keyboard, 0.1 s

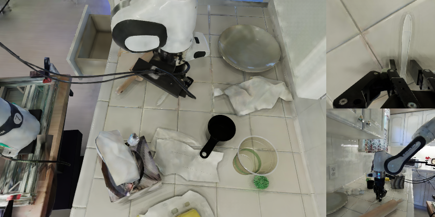R 25 582 368, 0 100 0, -83 0 56, 28. Camera 595, 0 89 45, 100 0 0

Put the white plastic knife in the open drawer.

> x28
